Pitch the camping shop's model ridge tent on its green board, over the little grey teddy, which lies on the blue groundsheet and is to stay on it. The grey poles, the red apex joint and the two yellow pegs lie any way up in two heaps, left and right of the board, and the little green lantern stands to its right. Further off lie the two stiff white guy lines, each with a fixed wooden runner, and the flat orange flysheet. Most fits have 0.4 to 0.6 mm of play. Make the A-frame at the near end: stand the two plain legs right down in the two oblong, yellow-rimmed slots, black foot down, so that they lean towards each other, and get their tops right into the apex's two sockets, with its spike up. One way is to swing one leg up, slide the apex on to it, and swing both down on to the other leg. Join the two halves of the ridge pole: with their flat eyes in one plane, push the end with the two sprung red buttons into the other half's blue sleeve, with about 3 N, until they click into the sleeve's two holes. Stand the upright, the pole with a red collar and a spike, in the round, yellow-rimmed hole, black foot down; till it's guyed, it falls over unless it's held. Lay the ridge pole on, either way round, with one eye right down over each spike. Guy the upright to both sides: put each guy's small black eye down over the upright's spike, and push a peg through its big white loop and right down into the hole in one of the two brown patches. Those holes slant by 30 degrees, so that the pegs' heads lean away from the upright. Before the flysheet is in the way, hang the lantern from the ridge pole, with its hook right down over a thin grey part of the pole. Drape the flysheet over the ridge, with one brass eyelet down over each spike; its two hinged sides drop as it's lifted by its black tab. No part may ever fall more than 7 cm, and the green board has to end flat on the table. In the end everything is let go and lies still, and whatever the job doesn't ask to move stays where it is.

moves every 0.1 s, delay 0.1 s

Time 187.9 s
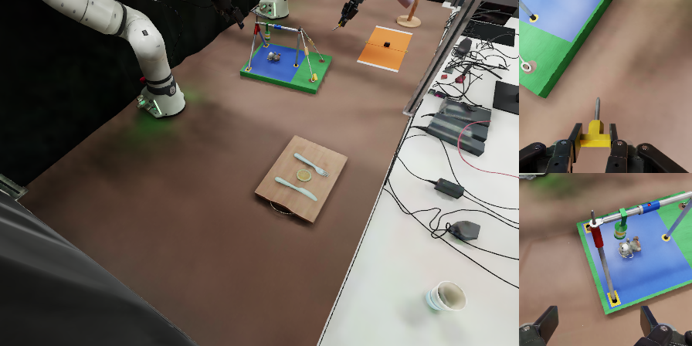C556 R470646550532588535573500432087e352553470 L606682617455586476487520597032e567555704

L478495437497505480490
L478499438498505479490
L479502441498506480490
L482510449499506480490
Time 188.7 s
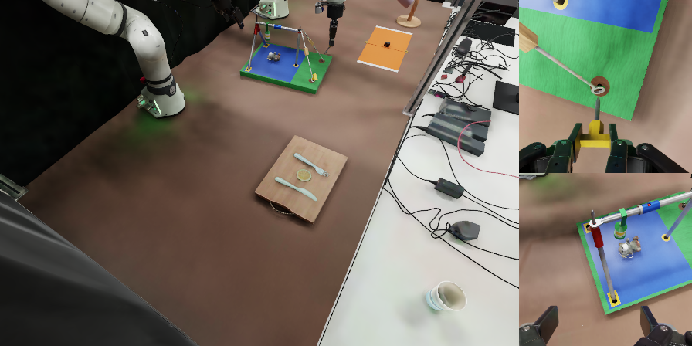C556 R470646550532588535573500432087e352553470 L586684571504596473519526595032e557556682

L503502499
hold
hold
hold
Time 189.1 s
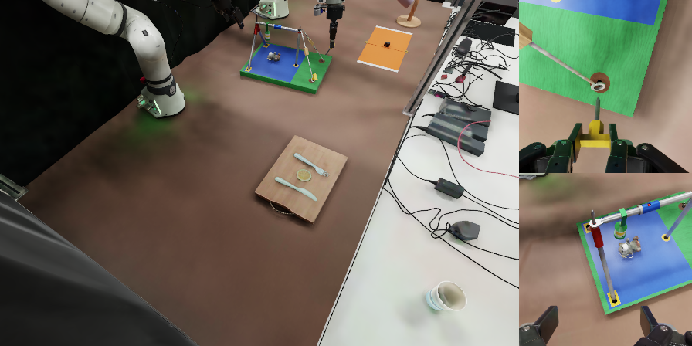C556 R470646550532588535573500432087e352553470 L587685570506596473520526595032e557557681

hold
L499503499
L498506499
L497508499
L497508499
L498507499
L497506499
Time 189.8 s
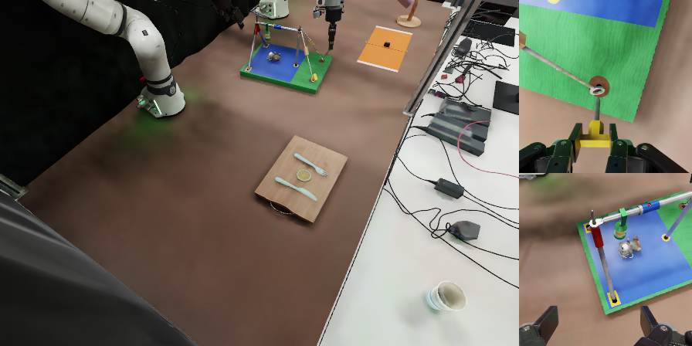C556 R470646550532588535573500432087e352553470 L585688570506596473520526595032e557558680

L497507499
L497507499
L496507498
L497507498
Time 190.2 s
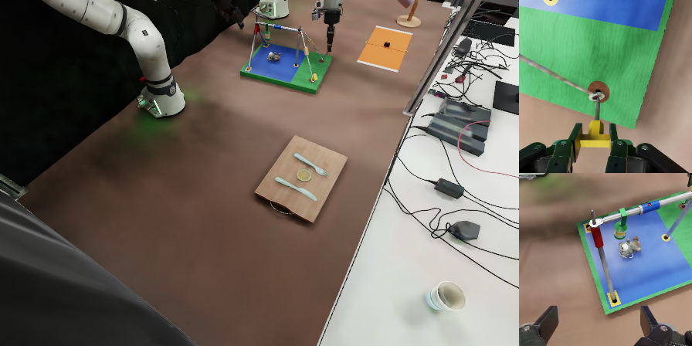C556 R470646550532588535573500432087e352553470 L584690570506596473520526595032e557559678

L497507499
L497507499
L497507499
L497507499
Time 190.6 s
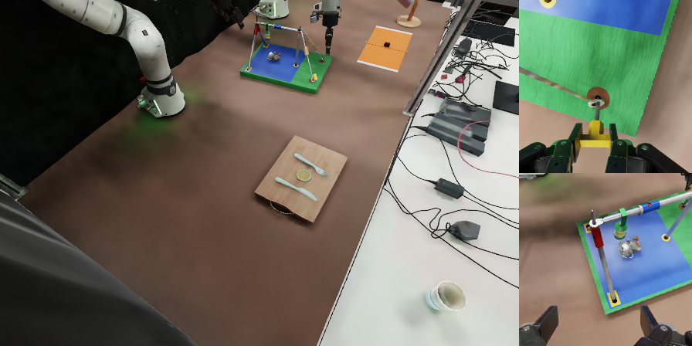C556 R470646550532588535573500432087e352553470 L583693569506596473520526595032e558560677

L497507499
L497507498
L496508499
L496508499
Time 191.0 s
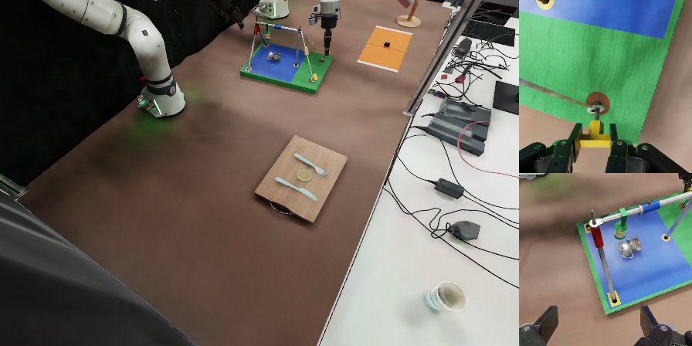C556 R470646550532588535573500432087e352553470 L582695569506596473520526595032e558561675

L496508499
L496507499
L497505499
L499503500
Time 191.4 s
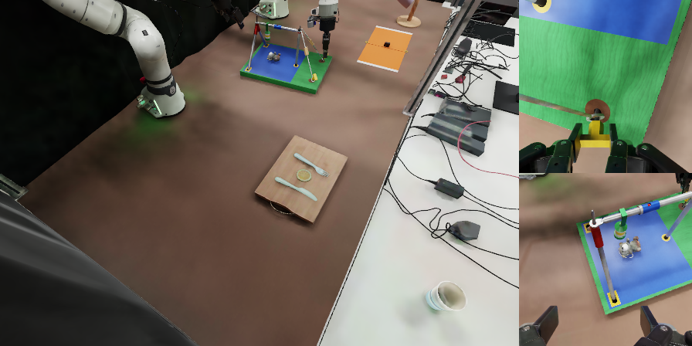C556 R470646550532588535573500432087e352553470 L580698568506596473520526595032e558562674

L499502500
L499502500
L499502500
L499502500
L499502500
L499502500
L499502500
L499502500500500501516
L499502500500500501516
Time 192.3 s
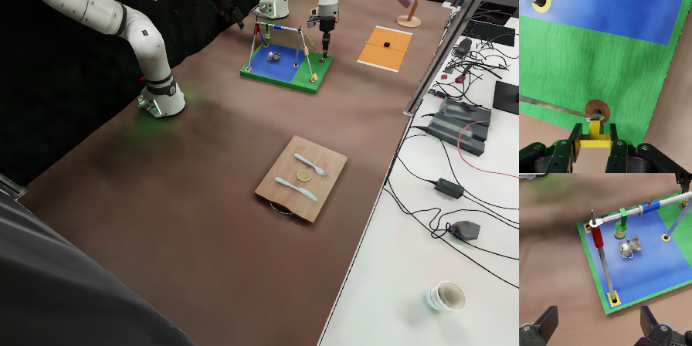C556 R470646550532588535573500432087e352553470 L580698568506596473520526595032e558562673

L499502500500500501516
L500500499500500500509
L501498499
hold
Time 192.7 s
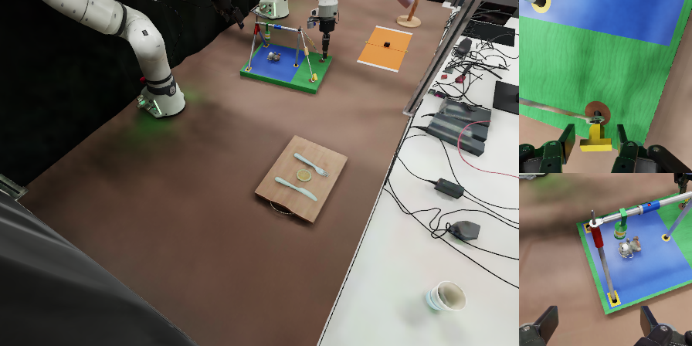C556 R470646550532588535573500432087e352553470 L580698568506596473520526595048e559563673

hold
hold
L499496502
L499493503
L500483506500498501500
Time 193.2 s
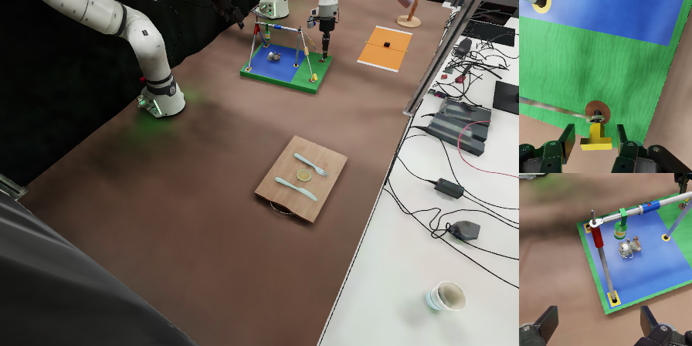C556 R470646550532588535573500432087e352553470 L580697568506596473520526595048e558562674

L501477508500496502500
L508474512501488504488
L513475514501480506488
L528480518502470508491
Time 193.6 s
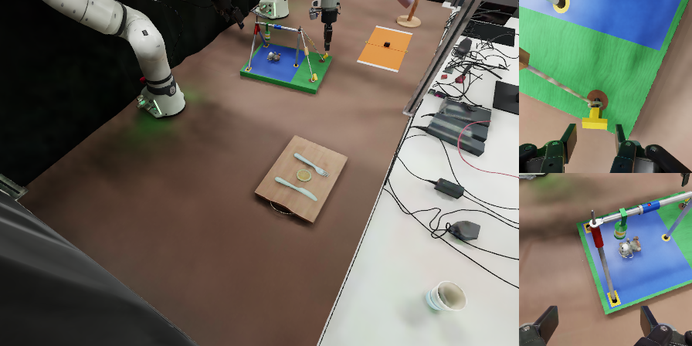C556 R470646550532588535573500432087e352553470 L582688572505596474505526596040e555557680

L539484522502462510500
L552491523502459511500
L556496522502458510500
L557501521503460509500
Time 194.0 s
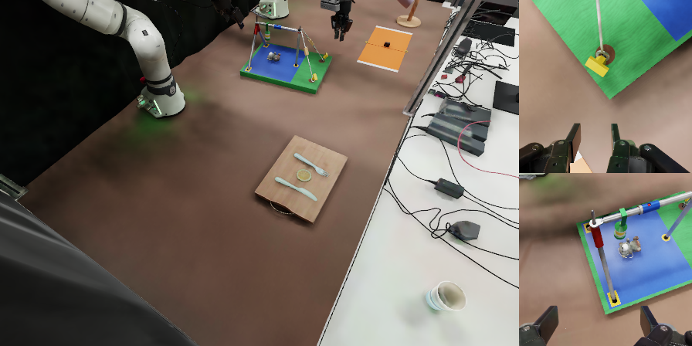C556 R470646550532588535573500432087e352553470 L600682582504598479448520583036e554554684

L555503519503462508500
L556505519503461508500
L560507521503460507500
L561509520503459506500
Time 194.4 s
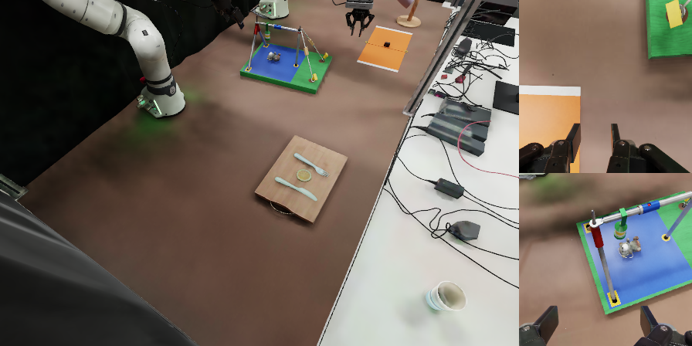C556 R470646550532588535573500432087e352553470 L624683592503599486408508538036e561558683

L562511519503459506500
L562512519504458505500
L562513519504457505500
L558516517505457504500
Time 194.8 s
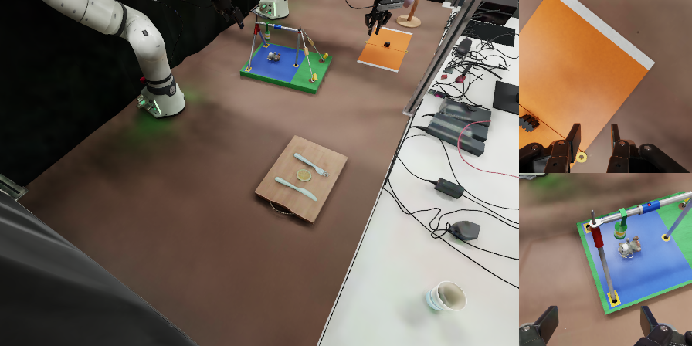C556 R470646550532588535573500432087e352553470 L650688601501600492403499475036e572567680

L556519516504458503500
L546520512504462502500
L536520510504466502500
L521515505504475501500
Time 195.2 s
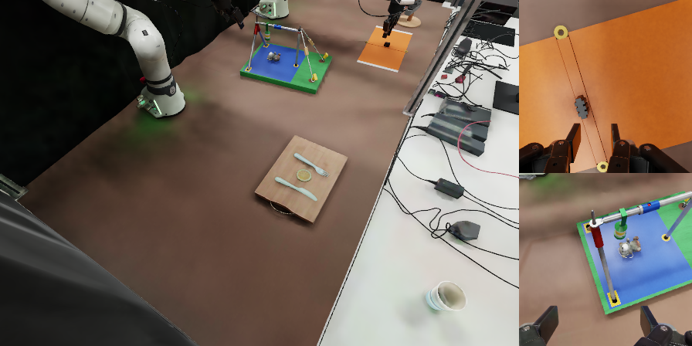C556 R470646550532588535573500432087e352553470 L669694608500600497431498428036e580580675

L514512502503483500500
L505506500501492500500
L503502501
L502499501
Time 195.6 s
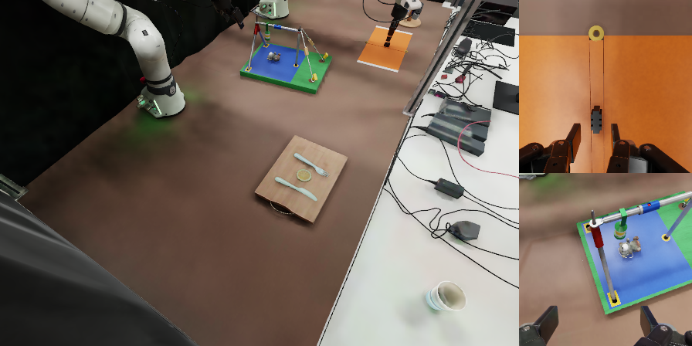C556 R470646550532588535573500432087e352553470 L675699609499600500453500412036e584587671

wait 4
L500503500
L500506499
L501509499
L502509499
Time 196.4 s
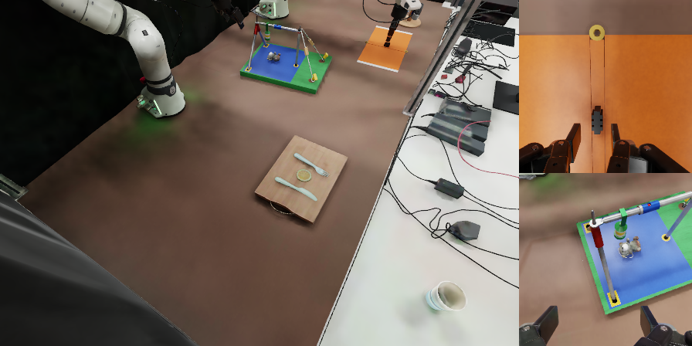C556 R470646550532588535573500432087e352553470 L675701610499600500453500412036e584588671

L502508500
L501507500
L502508499
L502508499
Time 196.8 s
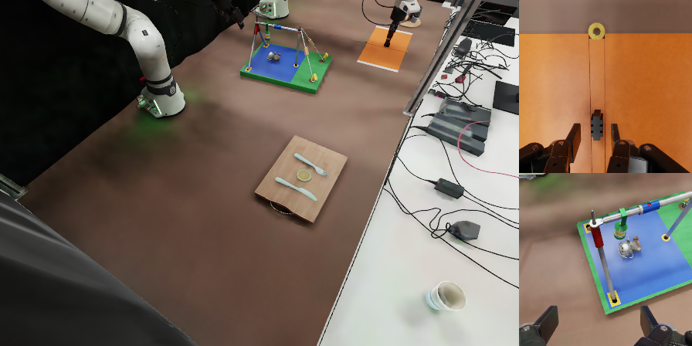C556 R470646550532588535573500432087e352553470 L675704610499600501453500412036e584590671

L502506499
L501505499
L501506500
L501508500
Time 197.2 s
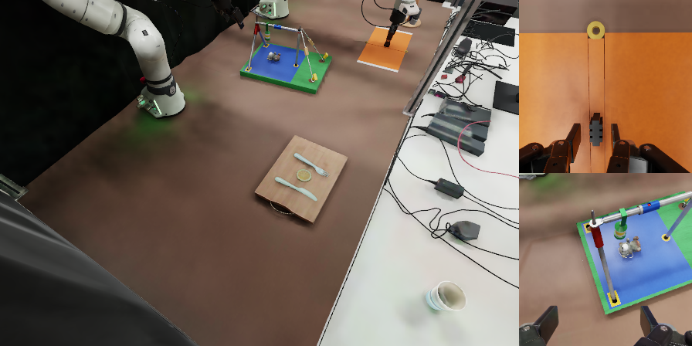C556 R470646550532588535573500432087e352553470 L675706610499600501453500412036e585591670

L501509499
L501506499
L501503499499500499464
L501501499499500499464
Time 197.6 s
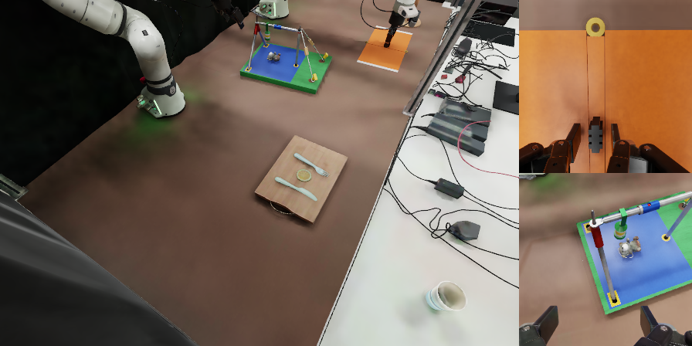C556 R470646550532588535573500432087e352553470 L675709610499600500453500412034e585592670

L500501500500500500467
L499500500500500500477
L500500500500500500485
L500500500500500500485
